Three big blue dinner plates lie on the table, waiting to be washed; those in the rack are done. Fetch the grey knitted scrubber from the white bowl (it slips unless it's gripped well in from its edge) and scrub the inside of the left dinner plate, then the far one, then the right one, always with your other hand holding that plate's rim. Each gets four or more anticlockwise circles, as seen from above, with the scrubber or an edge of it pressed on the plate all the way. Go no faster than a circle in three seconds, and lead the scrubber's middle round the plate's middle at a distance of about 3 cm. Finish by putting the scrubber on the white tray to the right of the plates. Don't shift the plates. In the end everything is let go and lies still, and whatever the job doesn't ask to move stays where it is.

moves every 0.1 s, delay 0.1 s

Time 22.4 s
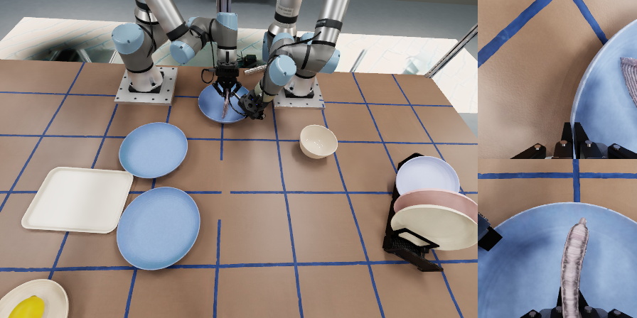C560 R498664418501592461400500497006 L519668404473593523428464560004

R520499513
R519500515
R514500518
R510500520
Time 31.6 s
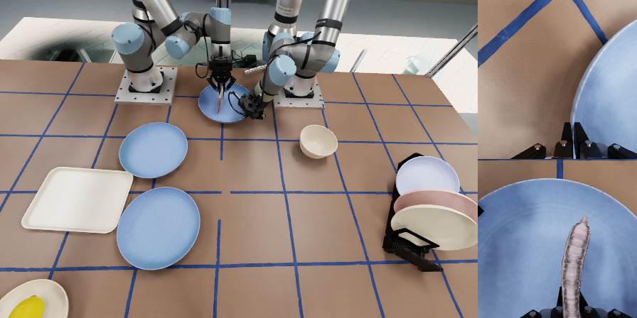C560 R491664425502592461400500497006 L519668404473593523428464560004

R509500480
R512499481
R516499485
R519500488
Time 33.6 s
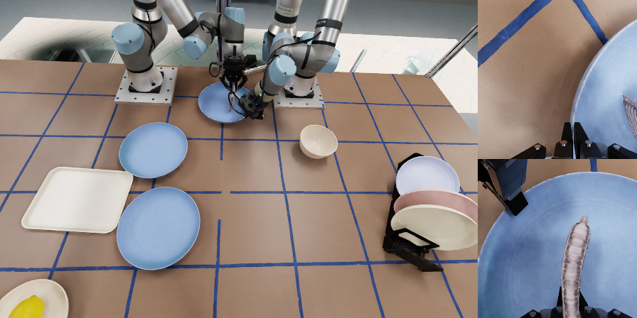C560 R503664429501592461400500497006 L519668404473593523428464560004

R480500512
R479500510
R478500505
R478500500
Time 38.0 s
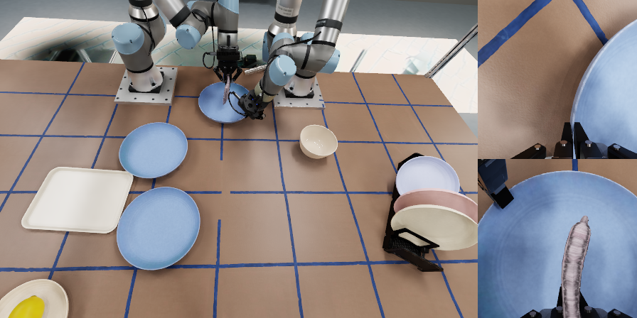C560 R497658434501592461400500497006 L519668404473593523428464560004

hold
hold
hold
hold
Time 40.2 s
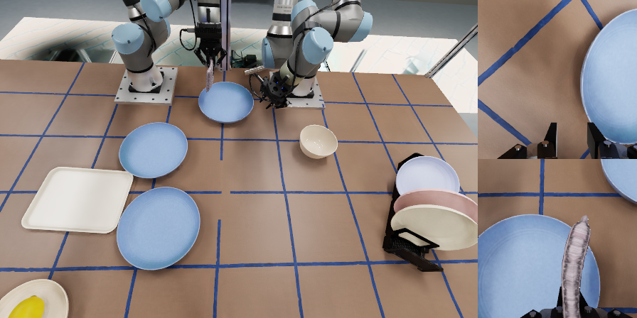C560 R480634426501592461400500497006 L536644401473593524428464560031

R497497500 L503495498
R499499500 L502497498
L501498499
hold
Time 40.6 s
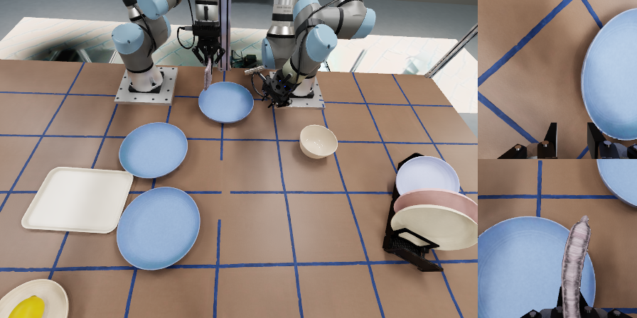C560 R479633426501592461400500497006 L537643400473593523428464560031

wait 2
R501500498
R505500493501499501494
R510499484502498501494
R517499473503497502494
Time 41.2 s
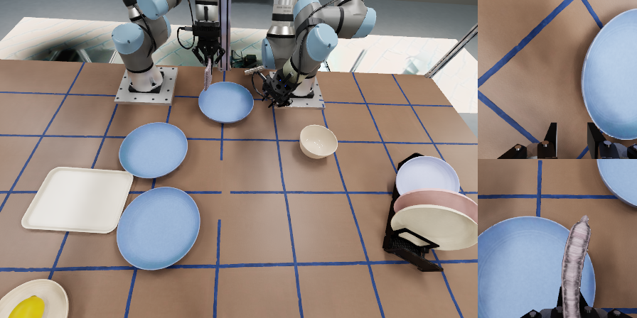C560 R479633426501592461400500497006 L537643400473593523428464560031

R524498460505495502494
R529499445506494502494
R532500430507492502494
R533502415507491501494
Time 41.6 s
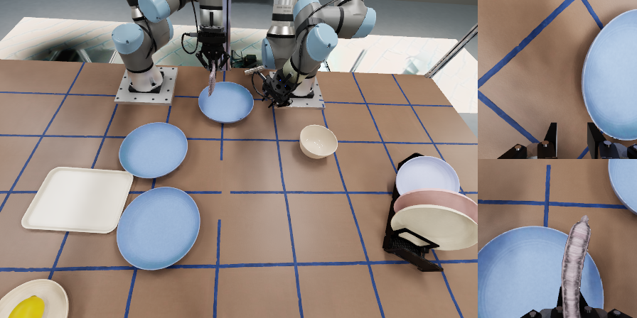C560 R484633417501594465400498493006 L537643400473593523428464560031

R531504399507489501494
R526506385506488500494
R519510370506487499494
R511508397504490499494
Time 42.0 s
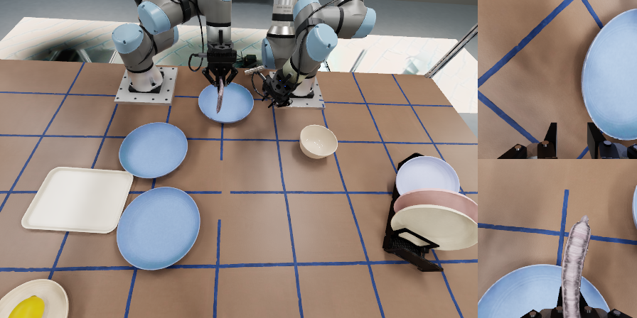C560 R492634395502596471401498484006 L537643400473593523428464560031

R502511388503489498494
R492514379502488497494
R481518362501487497494
R481515388500489497494
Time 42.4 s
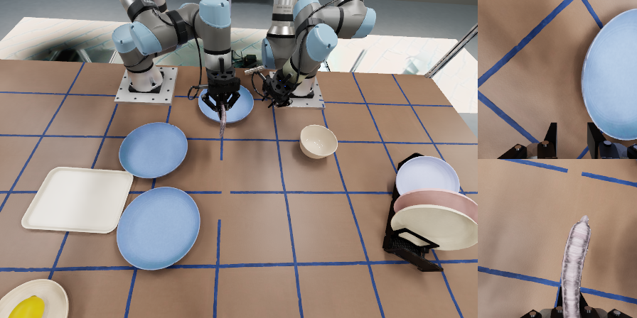C560 R494637367506596474403500475006 L537643400473593523428464560031

R469519381499489497494
R457522376498489497494
R463518402498491497494
R451521394497490497494
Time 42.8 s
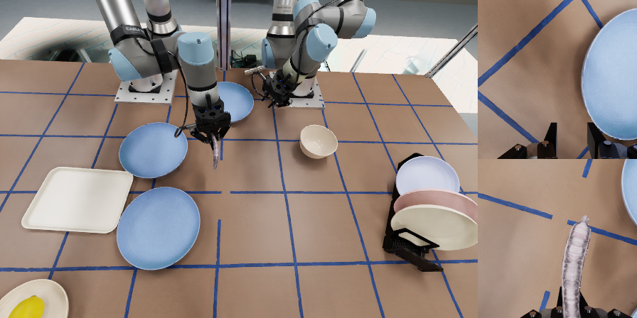C560 R488641338511596475406502466006 L537643400473593523428464560031

R440524391495490497494
R449519414496492498494
R439522410495491498494
R432523412494491498494
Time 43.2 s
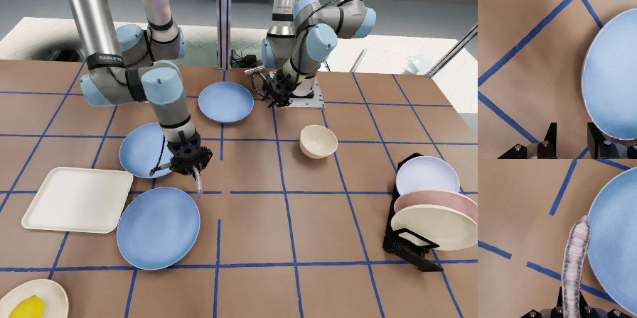C560 R476646314516595473409503458006 L537643400473593523428464560031

R424525411493491499494
R421526415493491499494
R425524426493492500494
R436521441494493500494
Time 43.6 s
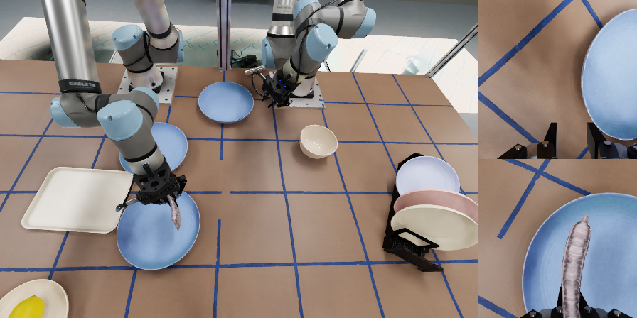C560 R459652293519593470413502452006 L537643400473593523428464560031

R451515457496495500494
R468510473497497500494
R481506484
R491503492
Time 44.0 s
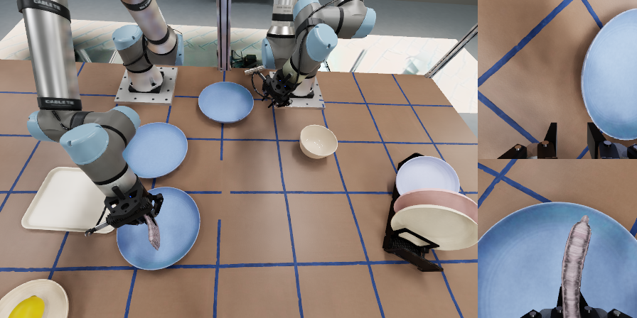C560 R446656281521592467415500447006 L537643400473593523428464560031

R496502496
R498501498
hold
hold
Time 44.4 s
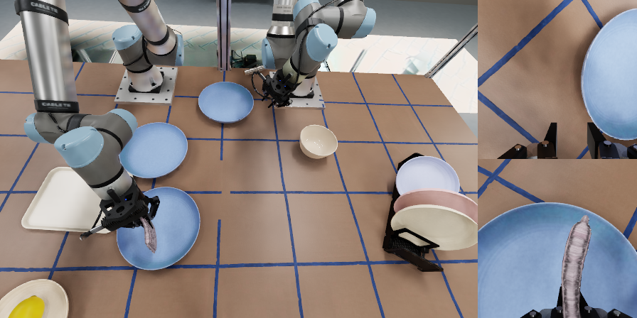C560 R445656280521592467415500447006 L537643400473593523428464560031

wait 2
L499498495
L498494484500498500500
L495487465499495499500
L491480443499492498500
L485474418499489498500
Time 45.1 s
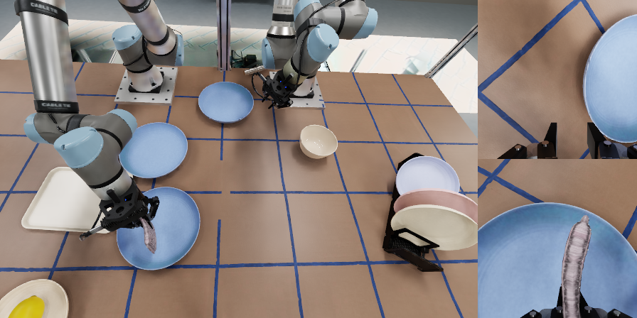C560 R445656279521592467415500447006 L537642397473593523427464559031

L478472395499486498500
L469474375499483498500
L473481398499486498500
L466487387499485498500
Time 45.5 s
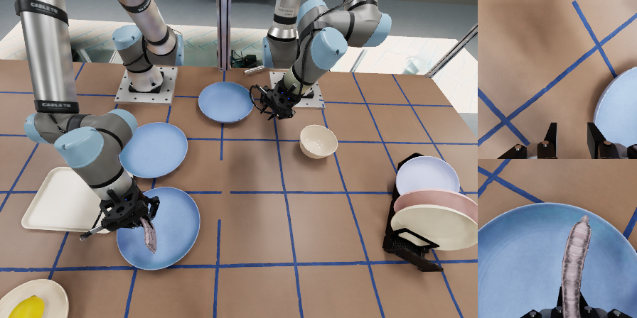C560 R445656279521592467415500447006 L533635374472594519421466551031

L457495377499483499500
L464499401499486499500
L453507388499484500500
L443517381499483500500
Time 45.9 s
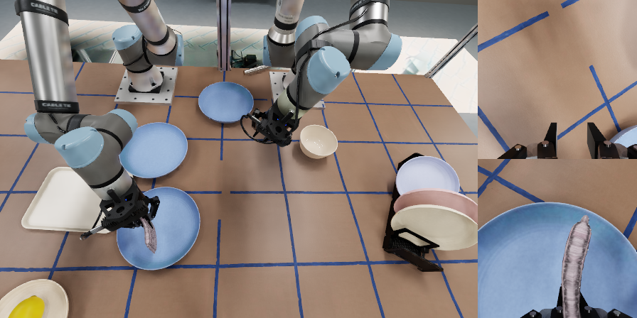C560 R445657280521592467415500447006 L525633346471595514414468540031

L452516404499486501500
L442526397500485501500
L434536395500484502500
L446531418500487501500
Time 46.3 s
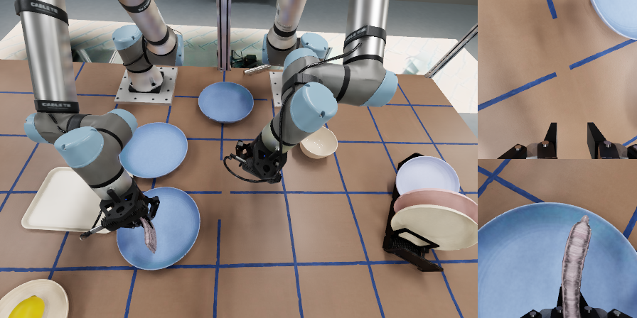C560 R445656280521592467415500447006 L513637321470595510410468529031

L439540416500486502500
L436546421501486502500
L432552423501486503500
L434553431501487503500
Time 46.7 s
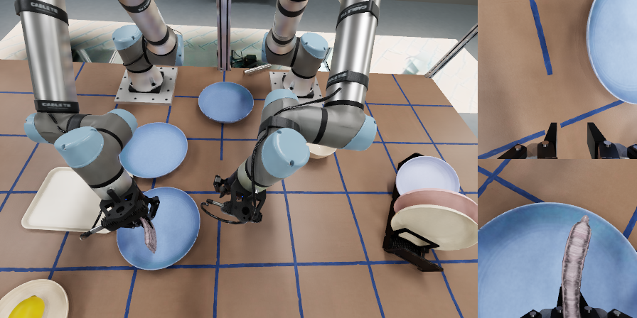C560 R445656280521592467415500447006 L497647297467594506407467517031

L442549444501488502500
L456538460501491502500
L470526475501494501500
L482516487500497501500
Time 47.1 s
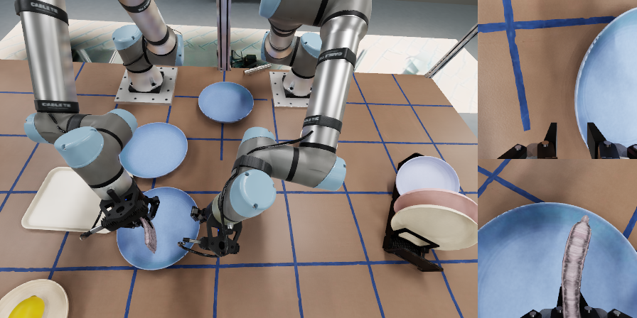C560 R445656280521592467415500447006 L485657285465594503407465508031

L490509494
L495505498
L497503499
L498502500
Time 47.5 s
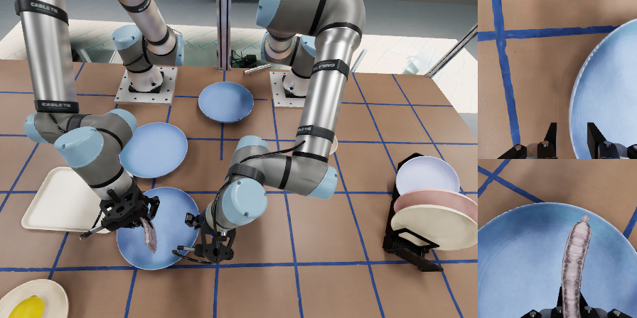C560 R445656280521592467415500447006 L482660282464593502407464507031

hold
hold
hold
hold
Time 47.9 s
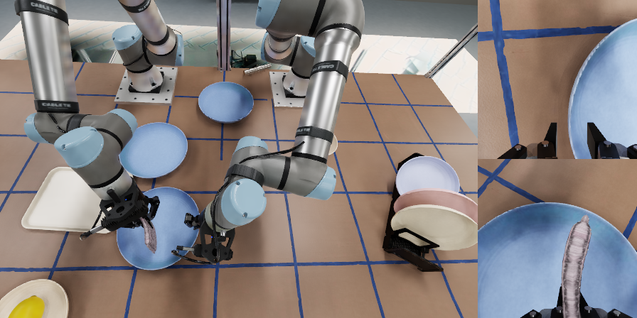C560 R445656280521592467415500447006 L482660282464593502407464507031

hold
R500503500 L499503501
R500506500 L498506501
R500509500 L498509501
R500510501 L498509501
R500511501 L498511502
R501510501 L498511502
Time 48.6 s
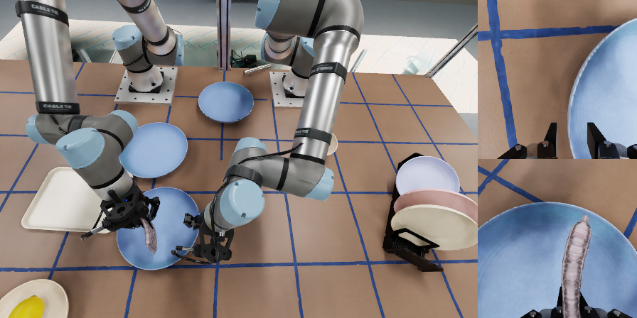C560 R445657279521592466415500447006 L481661282464593502407464507031

R501510501 L497511502
R501510501 L497510501
R501510501 L497510501
R501509501 L498509501
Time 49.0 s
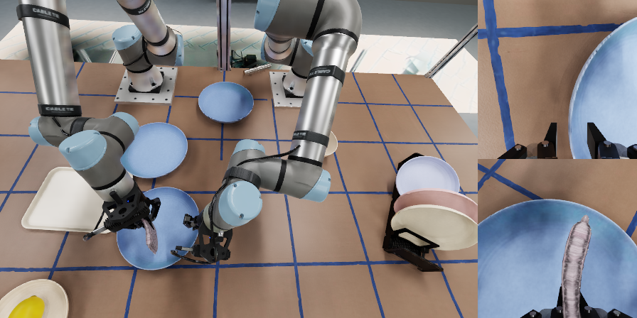C560 R445659279521592466415500447006 L480664282464593502407464507031

R501508501 L498508501
R501507501 L498507501
R501506501 L498507501
R500506501 L499506501
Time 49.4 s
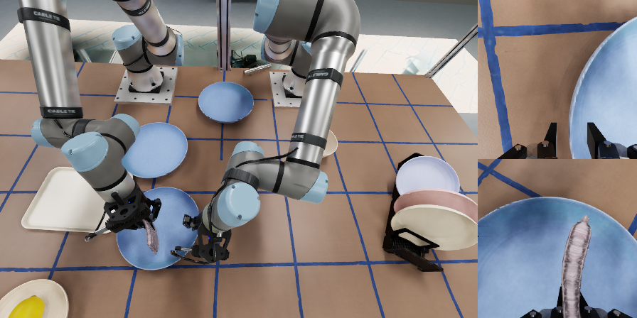C560 R445661279521592466415500447006 L480665282464593502407464507031

R500505501 L499506501
R500505501 L499506501
R501505501 L499506501
R501504501 L499505501
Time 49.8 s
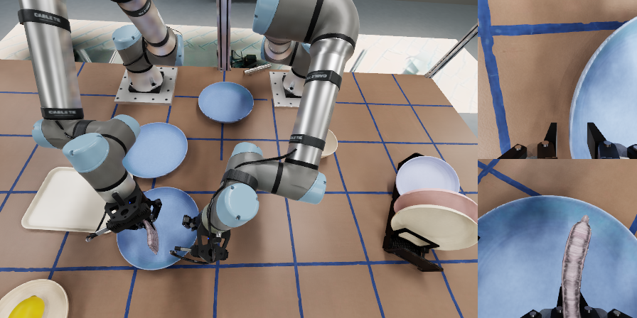C560 R445662279521592466415500447006 L479667282464593502407464507031

R501505501 L500504501501500500492
R501505501 L500504501501500500492
R501505501 L499504501501500500492
R501505502 L499504500
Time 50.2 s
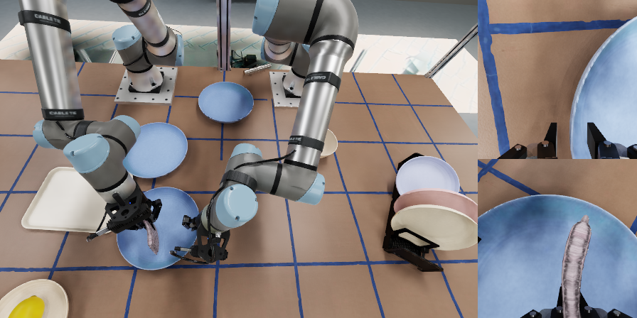C560 R445662279521592466415500447006 L479668282464593503407464507028

R501505502 L499502500500500500475
R501506502 L499501500500500500477
R501506501 L500500500500500500477
R500506501 L500500500499500500477
